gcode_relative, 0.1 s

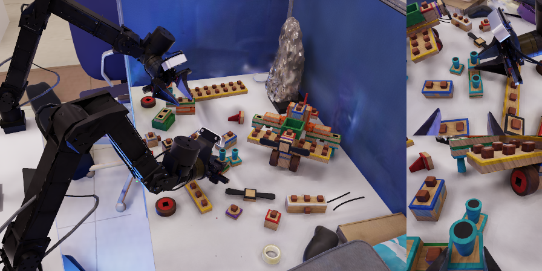R 506 -141 39, 85 37 -38, 40 -92 0, 31. L 469 27 147, 30 -86 -42, -94 -33 0, 44. Camera 161 -819 740, 31 71 -63, 92 -40 0

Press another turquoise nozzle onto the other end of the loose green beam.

T1 G91 G1 X-0.4 Y-0.2 Z-3.0 A0.0 B0.1 C0.0 S0.0
T2 G91 G1 X0.0 Y0.0 Z0.0 A0.0 B0.0 C0.0 S45.2
